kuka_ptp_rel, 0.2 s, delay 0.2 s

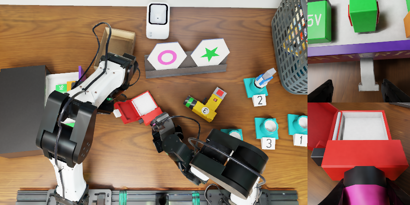R joints 54 113 17 64 21 13, 254 6 14, 75 45 -49, 52 -86 1, 37. L joints -21 115 79 -74 -29 -117, 302 221 77, -10 56 -82, 99 4 -10, 49. Camera 26 34 900, 33 -2 -94, 0 -100 2

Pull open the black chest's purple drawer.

R: GRIP(0.0)
L: PTP_REL {A1 -0.24, A2 0.16, A3 0.49, A4 -0.46, A5 -0.68, A6 -0.29}
L: GRIP(50.3)
